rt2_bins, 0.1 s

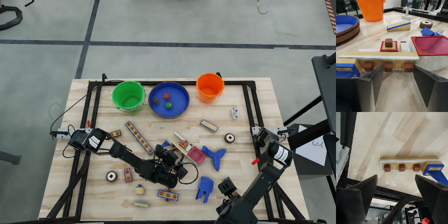R -271 -286 66, 21 -36 -91, 87 49 0, 62. L -61 -34 35, 65 -63 -43, -70 -71 -2, 45. Camera -297 9 1021, 43 1 -90, -1 -100 -2

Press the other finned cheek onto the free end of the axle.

0 129 127 125 128 128 128 53 128 128 128 128 128 128 163
